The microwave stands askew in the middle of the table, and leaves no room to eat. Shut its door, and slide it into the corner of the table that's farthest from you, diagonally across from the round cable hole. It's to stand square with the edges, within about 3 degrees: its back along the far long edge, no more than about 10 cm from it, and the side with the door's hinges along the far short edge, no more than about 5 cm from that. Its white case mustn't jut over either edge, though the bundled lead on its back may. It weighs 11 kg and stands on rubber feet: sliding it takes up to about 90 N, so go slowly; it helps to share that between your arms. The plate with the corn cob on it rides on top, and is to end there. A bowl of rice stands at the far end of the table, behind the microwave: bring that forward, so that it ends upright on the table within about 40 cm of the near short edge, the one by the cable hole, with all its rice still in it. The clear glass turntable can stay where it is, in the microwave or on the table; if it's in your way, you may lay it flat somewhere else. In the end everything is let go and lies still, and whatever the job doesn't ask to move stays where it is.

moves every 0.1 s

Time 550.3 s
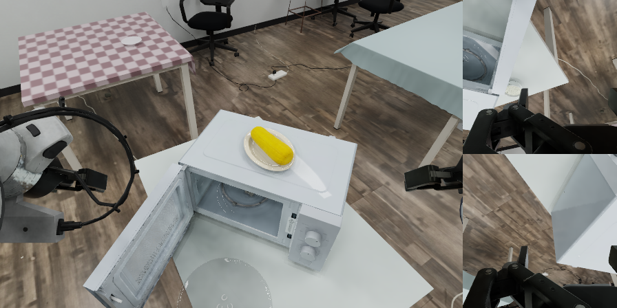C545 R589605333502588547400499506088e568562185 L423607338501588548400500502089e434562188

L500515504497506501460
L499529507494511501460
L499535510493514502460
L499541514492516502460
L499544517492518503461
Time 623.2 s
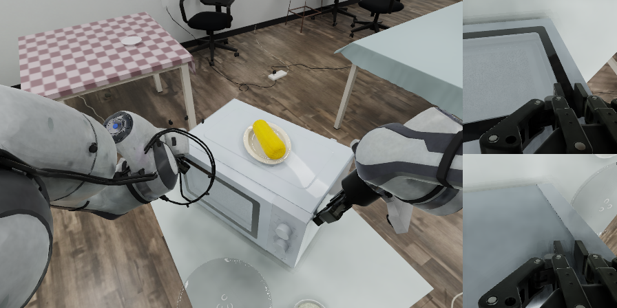C545 R549650345454589501442471424019e591537240 L457653398515584552422478558019e441538273

R445458531509502506500 L540452555512502496500
R415435545514504511500 L560425582520503494500
R416435545514504511500 L560425582520503494500
R500500500500500500500 L500500500500500500500
R500500500500500500500
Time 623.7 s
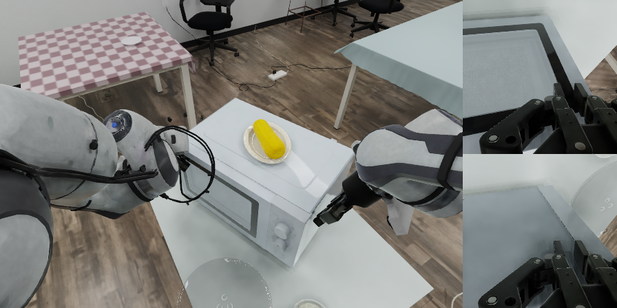C545 R549651345454589502440470425019e591537239 L457652400515583553422477558019e441538273

R497497503 L500502498
R493495504 L500502498
R495497502 L500502499
R498499501 L500501499
L500501499
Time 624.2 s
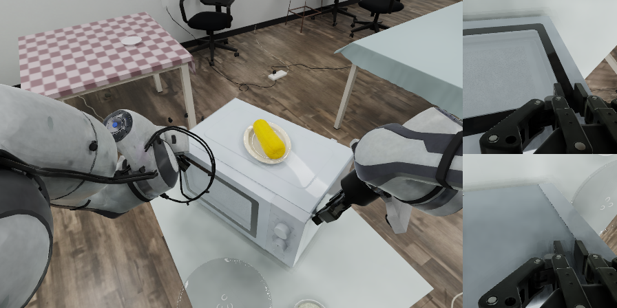C545 R548650346454589502441472424019e591537239 L457652399515583553422477558019e441538273

L500501499
R501505495499501498500 L495512497498502499500
R503511491498501497500 L491522496497503499500
R497508496499501497500 L496517504498503499500
R491505502 L503508515500503500500
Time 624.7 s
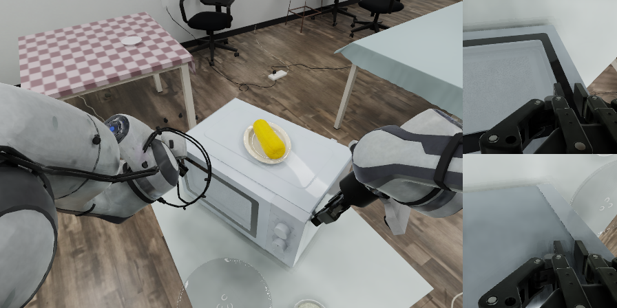C545 R548651345454589502441471425019e591537239 L456656398516585551423479560019e441539274

R490501506501501498500 L508498521502502499500
R487498508 L510492522503502499500
R480491514503502500500 L512487524505501498500
R472484520505502502500 L518480531506502498500
R443457536511503507500 L542450558513502495500
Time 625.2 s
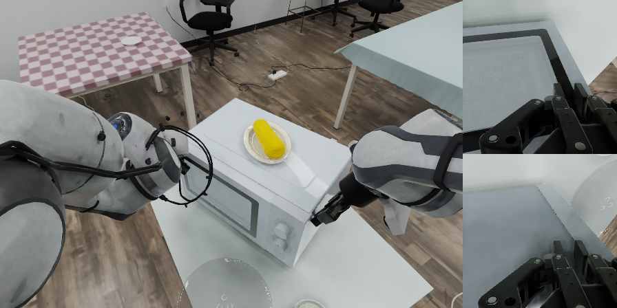C545 R547651345454589502440471425019e591537239 L457656400516584551423479560019e442539276

R415429553517505513500 L566421584520503492500
R415429553517505513500 L566421584520503492500
R500500500500500500500 L500500500500500500500
L500500500
R496496505 L499503497
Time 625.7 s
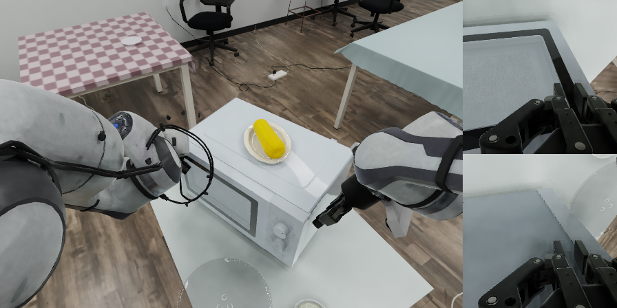C545 R548651344454589502440471426019e591537239 L458656400517584551423479560019e442539276

R496497503 L499502498
R498499501 L498502498
L498502498
L498502498
L498502498
R496498503500501499500 L500499502501501500500
R492496507500501498500 L502495507502502500500
R490494509 L504492511503502500500
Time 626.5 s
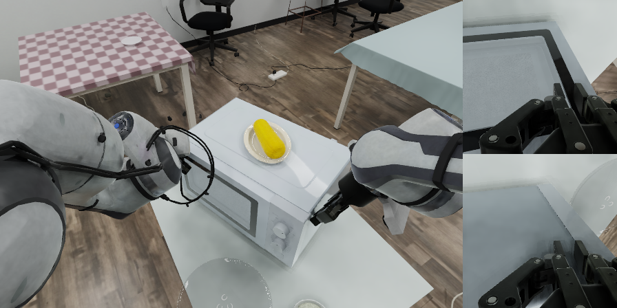C545 R547650345455589502440471425019e591537239 L458656400517585551423479560019e442539276

R488493510501501499500 L506489514503502500500
R481487515503501500500 L511483522505502499500
R473481520505501501500 L515476530507502499500
R444457535510503506500 L535447558515502496500
R416433551515505511500 L554417587522501494500
R416434551515505511500 L554418587522501494500
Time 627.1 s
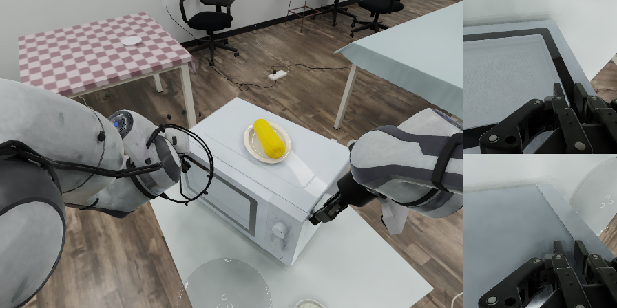C545 R546650346454589503439471426019e591537239 L458655401517584551424478561019e442539276

R500500500500500500500 L500500500500500500500
R500500500 L500500500
hold
hold
hold
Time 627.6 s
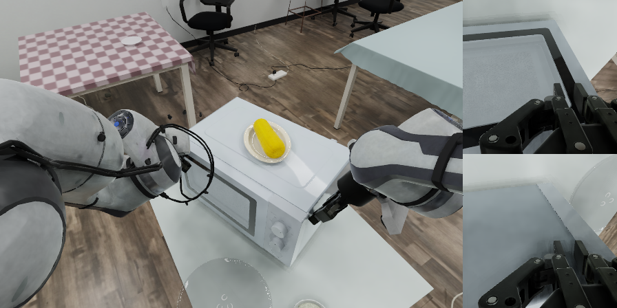C545 R546650346454589503439471426019e591537239 L458655401517584551424478561019e442539276

hold
R495496504501500499500 L505493508501501499500
R489492509501500498500 L509487517503502499500
R482486514503500499500 L513481525505502499500
R474480519504501500500 L517475532507502498500
R446458535509502505500 L537446560514502496500
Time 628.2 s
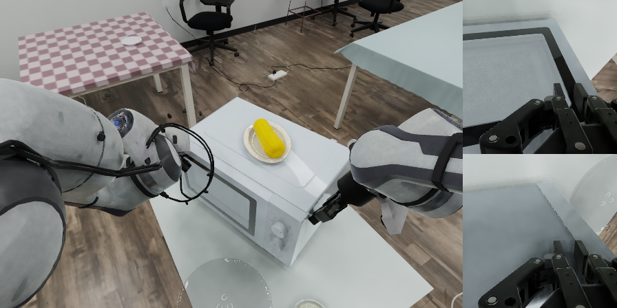C545 R546650346454589503439471427019e591537239 L458655401517584551424478561019e442539276

R418435551515504509500 L556418589522502494500
R418435551515504509500 L556418589522501494500
R500500500500500500500 L500500500500500500500
R500500500500500500500 L500500500
R501502499 L499505495
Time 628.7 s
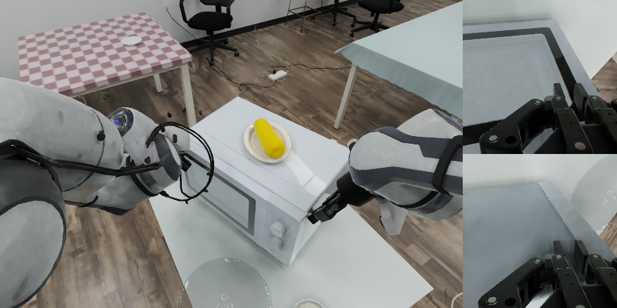C545 R546649346454589505438473426019e591537238 L458654401517584551424478562019e442539276

R501502499 L498503497
R501502499 L498501499
R501502499 L498501499
R501502499 L498501499
R498500501498500498500 L501498504501501500500
R495497504497500497500 L504494510502503500500
R493495506498500497500 L506491514503503500500
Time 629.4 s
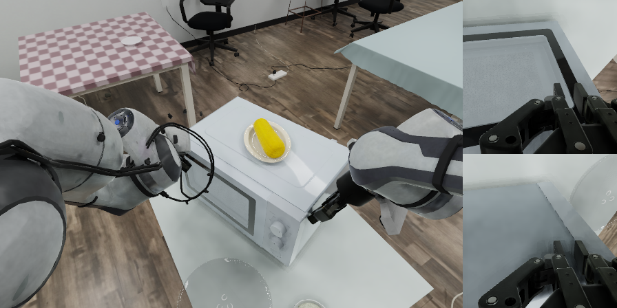C545 R545649346454589504438472427019e591537238 L459654401517585551424478562019e442539276

R491494509 L508489517503502500500
R483489514502501499500 L511485523505502499500
R476483519504501500500 L516478531507502499500
R448462535509503505500 L534449560515501496500
R420440551514504509500 L552421589522501494500
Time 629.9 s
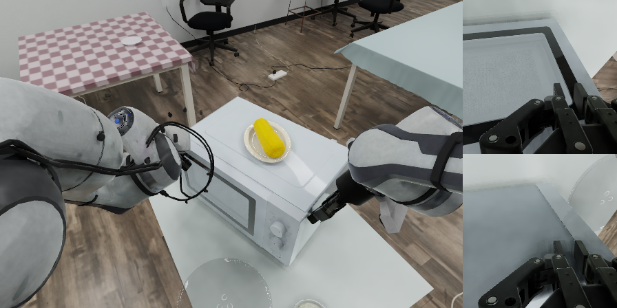C545 R545649346454589503438471427019e590537239 L459654402517584551425478562019e442539276

R420440550515504509500 L552421589522500494500
R500500500500500500500 L500500500500500500500
R500500500 L500500500
R494495506 L499505495
R494496505 L499502498
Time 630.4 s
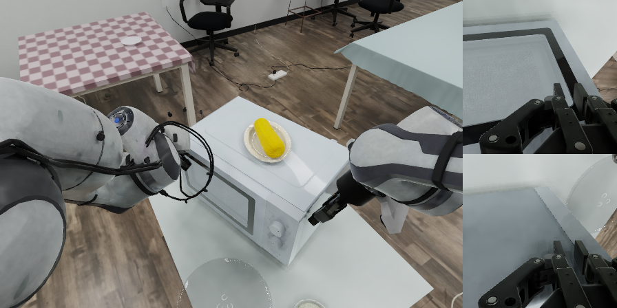C545 R545649345454589502439470427019e590537239 L459654402517584551425478562019e442539276

R497498504
R499499503
R500500503
R500500502
hold
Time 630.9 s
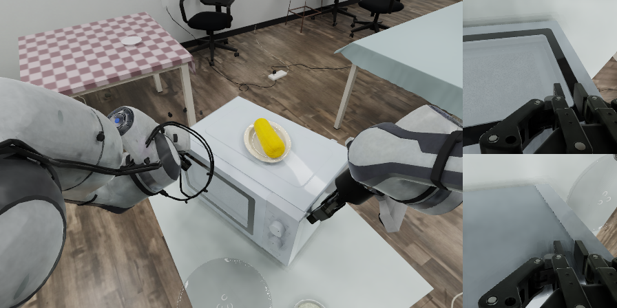C545 R545649346454589502439470427019e590537239 L459654402517585550425478563019e442539276

hold
hold
hold
hold
hold
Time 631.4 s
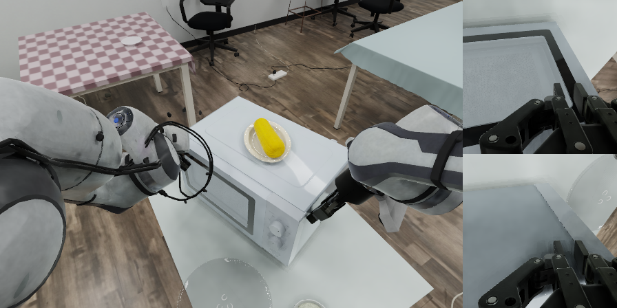C545 R545649346454589503438470427019e590537239 L458654402517585550425478562019e441539276

hold
hold
hold
R498499502501501499500 L502500508501501499500
R495497505501501497500 L504500517501503499500
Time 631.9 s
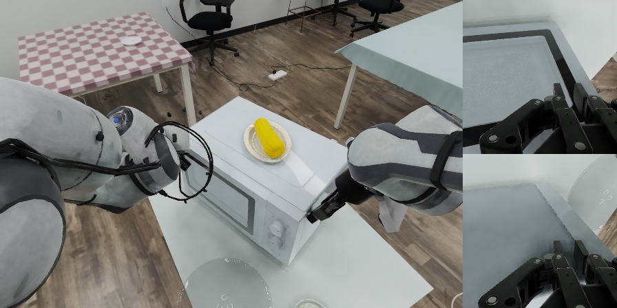C545 R545649346454589503437471428019e590537239 L458654402517585550425478563019e441539276

R492495507502501498500 L506497520502503499500
R489493509 L507495522503503499500
R500500500500500500500 L500500500500500500500
L500500500
hold
